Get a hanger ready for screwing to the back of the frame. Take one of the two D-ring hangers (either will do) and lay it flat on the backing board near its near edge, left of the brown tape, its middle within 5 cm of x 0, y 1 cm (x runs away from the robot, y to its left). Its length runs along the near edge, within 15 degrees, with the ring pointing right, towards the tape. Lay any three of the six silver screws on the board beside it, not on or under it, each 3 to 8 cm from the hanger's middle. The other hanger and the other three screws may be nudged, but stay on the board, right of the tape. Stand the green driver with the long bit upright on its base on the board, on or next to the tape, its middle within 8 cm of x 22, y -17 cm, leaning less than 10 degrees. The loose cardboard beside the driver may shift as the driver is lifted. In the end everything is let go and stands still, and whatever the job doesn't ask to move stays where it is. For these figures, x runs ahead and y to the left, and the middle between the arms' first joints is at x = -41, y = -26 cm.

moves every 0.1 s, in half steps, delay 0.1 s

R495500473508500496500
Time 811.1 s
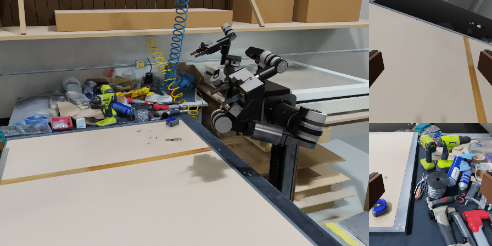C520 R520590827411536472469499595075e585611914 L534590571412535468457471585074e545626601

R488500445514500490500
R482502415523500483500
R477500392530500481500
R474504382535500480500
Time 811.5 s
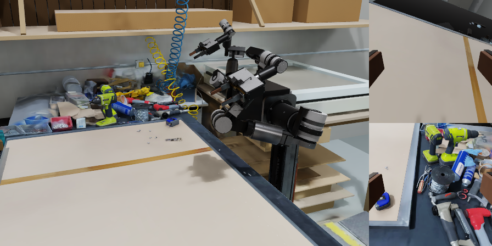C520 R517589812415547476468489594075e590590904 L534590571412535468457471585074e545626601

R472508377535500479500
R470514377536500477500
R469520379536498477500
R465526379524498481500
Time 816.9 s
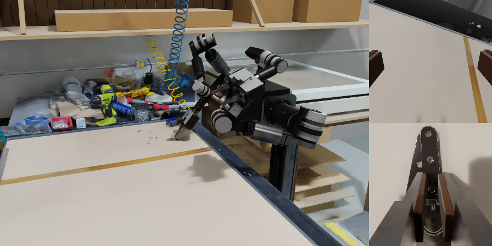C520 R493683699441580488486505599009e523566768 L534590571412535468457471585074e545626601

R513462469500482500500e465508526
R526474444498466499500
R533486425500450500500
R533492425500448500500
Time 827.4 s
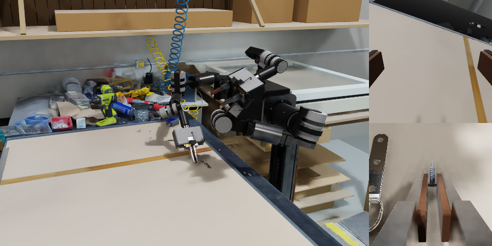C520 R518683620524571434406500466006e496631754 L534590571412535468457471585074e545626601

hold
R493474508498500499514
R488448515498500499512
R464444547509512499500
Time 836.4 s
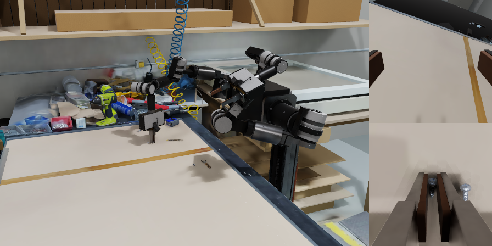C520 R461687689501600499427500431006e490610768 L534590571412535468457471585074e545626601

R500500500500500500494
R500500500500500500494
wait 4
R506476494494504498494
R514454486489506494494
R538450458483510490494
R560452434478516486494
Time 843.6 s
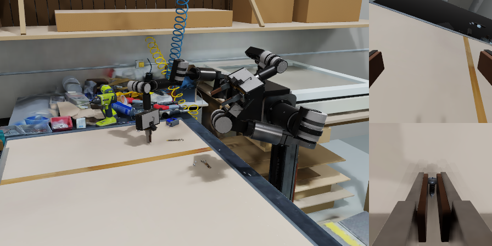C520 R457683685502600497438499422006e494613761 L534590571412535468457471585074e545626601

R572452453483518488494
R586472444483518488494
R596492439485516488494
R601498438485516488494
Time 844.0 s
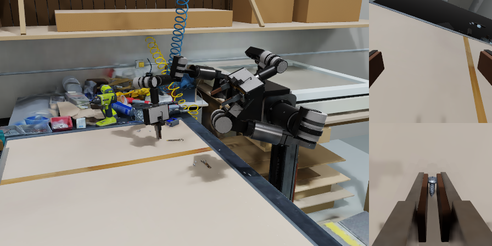C520 R474675673510598484427496431006e493610764 L534590571412535468457471585074e545626601

R599498438485516488494
R599500438483516488495
R601500438483516488494
R601500438485516488494
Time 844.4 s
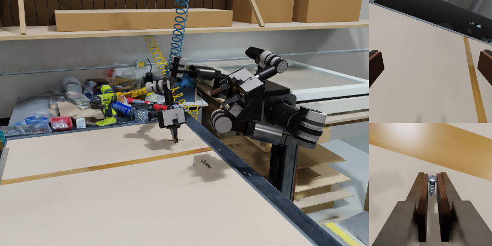C520 R496675659516594470418495443006e492611764 L534590571412535468457471585074e545626601

R601500436485516488495
R601500438484516490495
R601502438486514491494
R595510443487514489495
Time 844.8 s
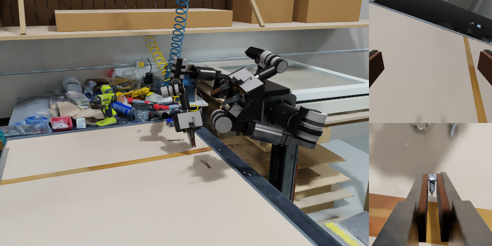C520 R519675644518588456411496455006e495612761 L534590571412535468457471585074e545626601

R590518445487514489495
R565526461488512492495
R542534477490510492495
R521530488495504496495
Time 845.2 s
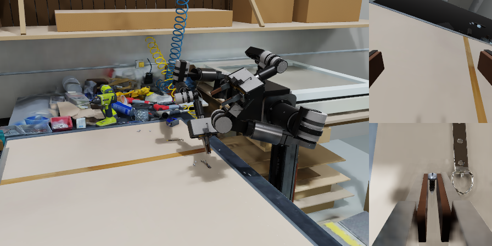C520 R535679634520581445406499465006e498615756 L534590571412535468457471585074e545626601

R508522496
R503510499
Re498512499
Re498512499
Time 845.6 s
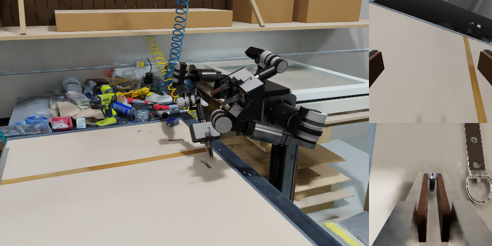C520 R537683633520581444406500466006e498618755 L534590571412535468457471585074e545626601

hold
hold
hold
R495474507500502500540
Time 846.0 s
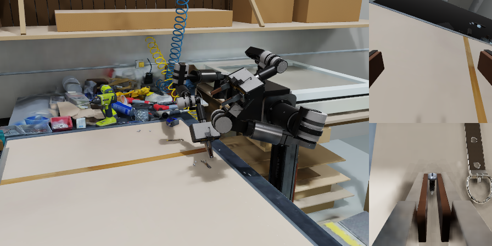C520 R537683633520580444406500466006e497618755 L534590571412535468457471585074e545626601

R488448515500502500540
R461432533506498506540
R439424551512494513529
R418446562521492518514
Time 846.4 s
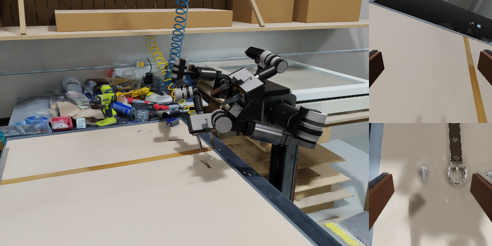C520 R531671639518583448406498465065e496611759 L534590571412535468457471585074e545626601

R402470573525490524500
R399476574525490526500
R397480574527492525500
R397484574527492525500
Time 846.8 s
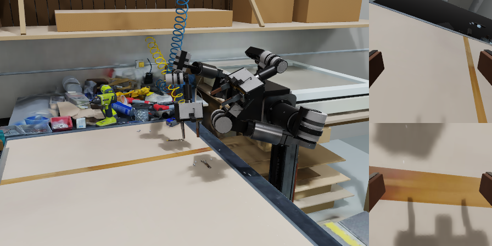C520 R510664655505594467411490456073e497600763 L534590571412535468457471585074e545626601

R399484574527490525500
R398484576527490525500
R400484577527490526500
R401486581527490526500
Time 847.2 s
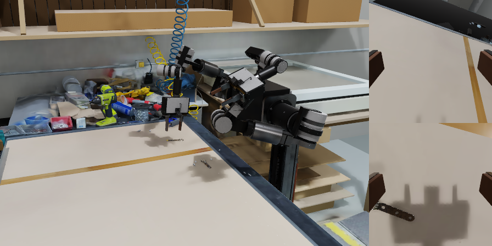C520 R487661673488599488417483446073e500594765 L534590571412535468457471585074e545626601

R402488584527490525500
R406492585527490525500
R407494588527490525500
R408494592529490525500
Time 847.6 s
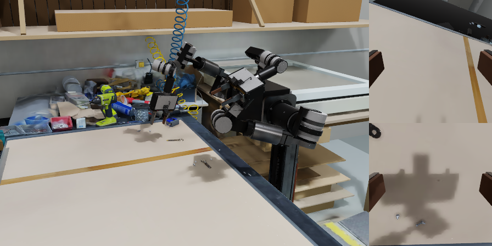C520 R466659692469595507426480436073e500589770 L534590571412535468457471585074e545626601

R411496594529490525500
R413500594527490525500
R414502597527490525500
R419502601529490525500
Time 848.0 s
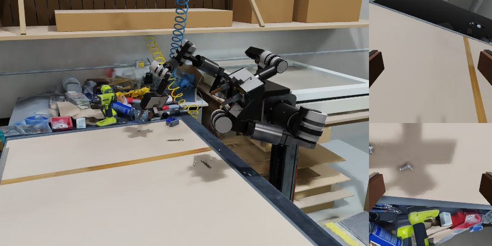C520 R446659713449583524435482426073e497586777 L534590571412535468457471585074e545626601

R421504601529490525500
R423508604527490525500
R426510605527490525500
R428510606527490525500
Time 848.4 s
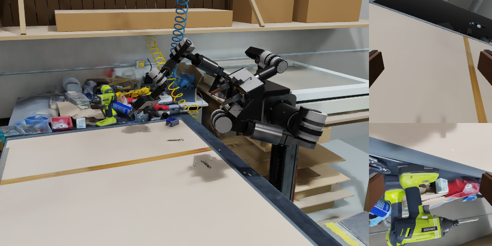C520 R428660736432564535445487418073e495583786 L534590571412535468457471585074e545626601

R428510606529490525500
R431510603527492525500
R435510598526492522500
R449508577521492518500
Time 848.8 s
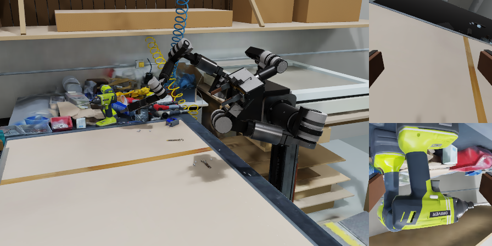C520 R412662758419542541453495412073e492582793 L534590571412535468457471585074e545626601

R463508557514494514500
R481504529506498506500
R496502505
hold
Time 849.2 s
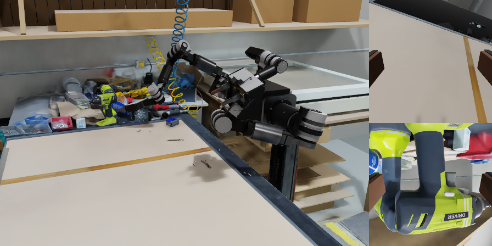C520 R406663768415531542456499410073e490584796 L534590571412535468457471585074e545626601

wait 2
R479508512
R458516523
R444522531
R435524534
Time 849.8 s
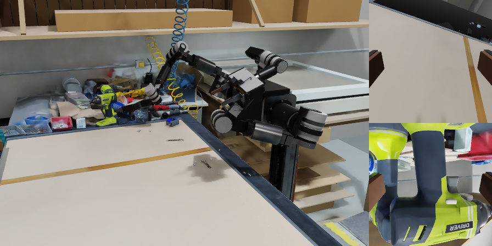C520 R399666771414531541456499410073e488586798 L534590571412535468457471585074e545626601

R434524536
R436524537
R451520529
R465516521
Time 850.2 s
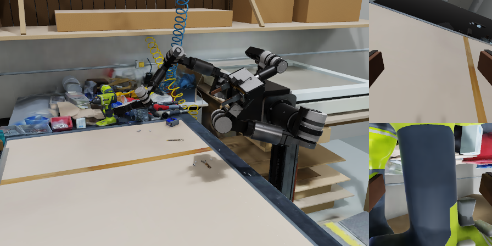C520 R385671779414531541456499410073e484592802 L534590571412535468457471585074e545626601

R481508510
R497502503
hold
hold
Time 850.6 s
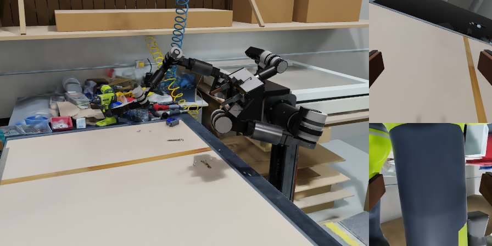C520 R382672781415531542456499410073e482595803 L534590571412535468457471585074e545626601

R500500500503500499460
R500500500501500498460
R500500500500500500460
R500500500499500502460
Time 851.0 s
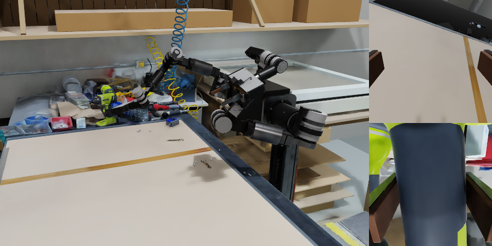C520 R382672781415531542456500410043e482595803 L534590571412535468457471585074e545626601

R500500500500500500460
R500500500500500500460
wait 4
R500484500
R500468500
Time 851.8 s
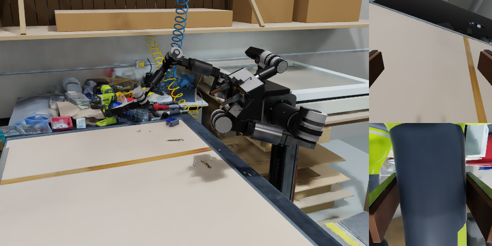C520 R382672781415531542456500410043e483594803 L534590571412535468457471585074e545626601

R498440499
R498420499
R509420476500494500490
R519428452500488500490
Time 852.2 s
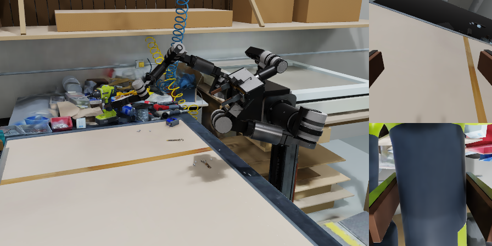C520 R383659779414532541457500410043e486587805 L534590571412535468457471585074e545626601

R532458422502478501490
R542488400501472503490
R546496395501472503490
R546496393502472501490
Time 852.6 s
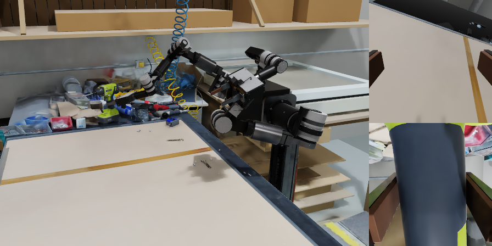C520 R390653761409532526473499404043e491580802 L534590571412535468457471585074e545626601

R546496393502472501490
R546496395502472501490
R548496394500470500490
R550496395500470500490e525484464
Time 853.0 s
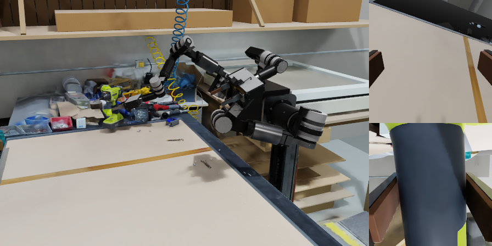C520 R401653738405532505495499400043e496577795 L534590571412535468457471585074e545626601

R553496398501472503490e526486463
R555496399501472503490
R557498399502472501490
R560498403501472503490
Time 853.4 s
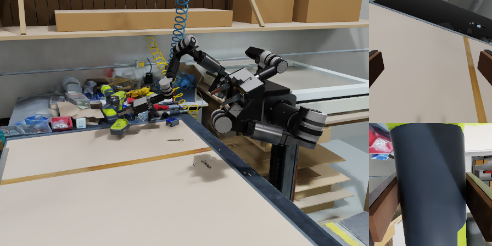C520 R413653715407532484517499401043e500574789 L534590571412535468457471585074e545626601

R562500403501470503490
R564500404502470501490
R568498405500470500490
R569498408499470502490
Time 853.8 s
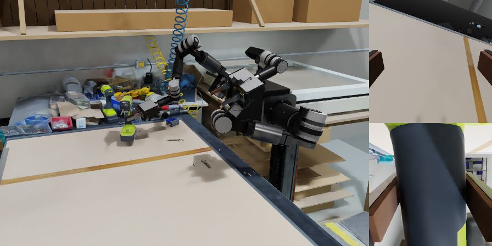C520 R426654696412532466536499407043e503574784 L534590571412535468457471585074e545626601

R571498408501472503490
R571500408502472501490e495516483
R571500408501472503490e491522484
R570502410499474502490
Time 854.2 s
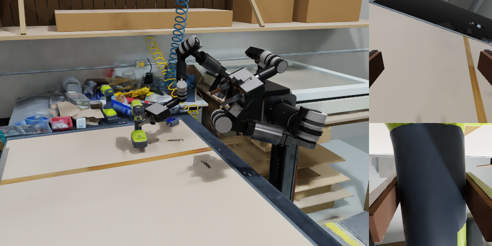C520 R444655673423531445558499419043e504576779 L534590571412535468457471585074e545626601

R560508420500480500490
R548512432502484501490
R536518447501490503490e486538474
R525522460e479548476
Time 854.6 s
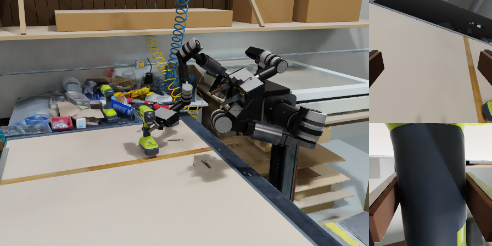C520 R456657657431531434569499428043e504580772 L534590571412535468457471585074e545626601

R514524478
R505518491
R499506496
Re488514504
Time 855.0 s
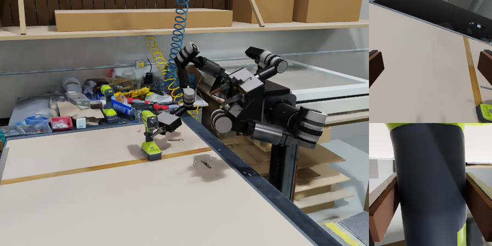C520 R459662652432531434569499428043e501587769 L534590571412535468457471585074e545626601

Re487512506
hold
hold
hold
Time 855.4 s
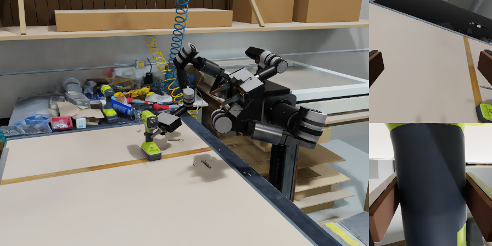C520 R459662652432531434569499428043e500588770 L534590571412535468457471585074e545626601

R500498500500500500532
R500498500500500500531
R500502500500500500521
hold
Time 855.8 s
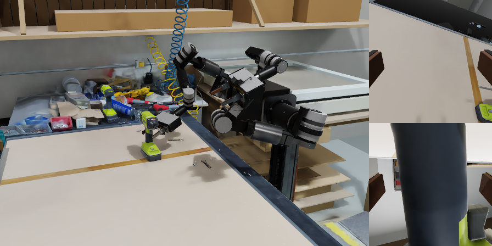C520 R458661652432531434569499428074e500588770 L534590571412535468457471585074e545626601

hold
hold
R517496517
R535492534
R544484543
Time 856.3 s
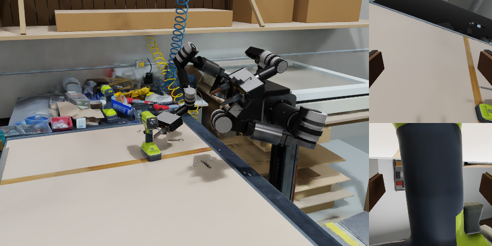C520 R461661655432531434569499428074e500587771 L534590571412535468457471585074e545626601

R553480549e497478531
R547480542e494484530
R538484535
R520490520
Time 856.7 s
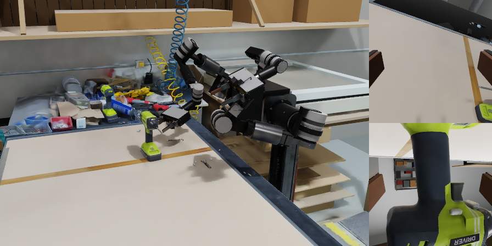C520 R471657665432531434569499428074e500582777 L534590571412535468457471585074e545626601

R503496503
hold
hold
hold
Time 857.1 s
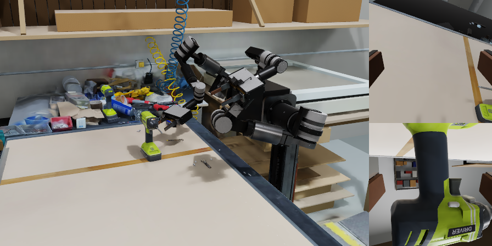C520 R473656666432531434569499428074e501580778 L534590571412535468457471585074e545626601

hold
hold
hold
hold
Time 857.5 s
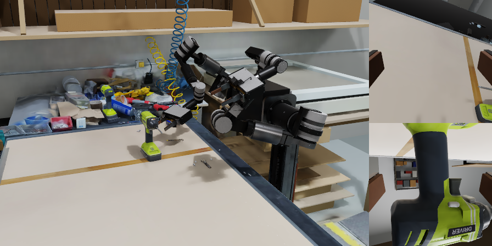C520 R473656666432531434569499428074e501580778 L534590571412535468457471585074e545626601

hold
hold
hold
hold
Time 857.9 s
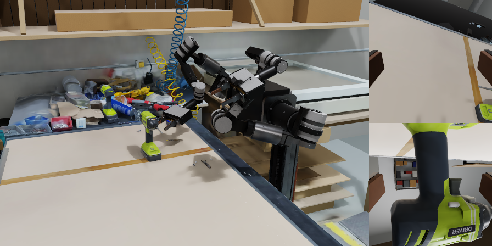C520 R473656666432531434569499428074e501580778 L534590571412535468457471585074e545626601

hold
hold
hold
hold
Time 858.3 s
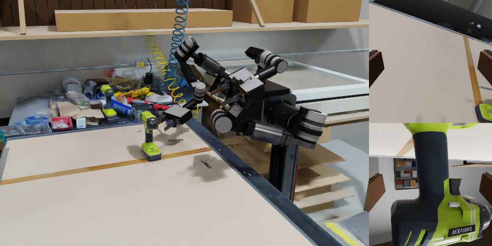C520 R473656666432531434569499428074e501580778 L534590571412535468457471585074e545626601

done
